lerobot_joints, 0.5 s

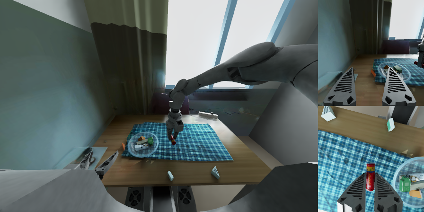R joints 26 -20 -134 -82 -10 46 43, 237 -89 71, 0 1 -100, -22 98 1, 29. L joints 165 -6 -14 -148 -11 -8 -13, 58 291 165, 97 0 -24, 0 -100 0, 118. Base. Camera -243 25 586, 89 -3 -45, -3 -100 1
{"right_j1.pos": 25.6, "right_j2.pos": -20.2, "right_j3.pos": -133.5, "right_j4.pos": -81.6, "right_j5.pos": -10.0, "right_j6.pos": 45.8, "right_j7.pos": 42.6, "right_grip.pos": 24, "left_j1.pos": 165.3, "left_j2.pos": -6.0, "left_j3.pos": -13.7, "left_j4.pos": -148.5, "left_j5.pos": -10.5, "left_j6.pos": -8.5, "left_j7.pos": -12.5, "left_grip.pos": 99, "forward.pos": 0.0, "left.pos": 0.0, "turn_left.pos": 0.0}

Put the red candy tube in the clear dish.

{"right_j1.pos": 28.8, "right_j2.pos": -15.6, "right_j3.pos": -131.9, "right_j4.pos": -92.0, "right_j5.pos": 20.2, "right_j6.pos": 8.5, "right_j7.pos": 56.0, "right_grip.pos": 21, "left_j1.pos": 165.3, "left_j2.pos": -6.0, "left_j3.pos": -13.7, "left_j4.pos": -148.5, "left_j5.pos": -10.5, "left_j6.pos": -8.5, "left_j7.pos": -12.5, "left_grip.pos": 99, "forward.pos": -0.1, "left.pos": -0.3, "turn_left.pos": 0.0}
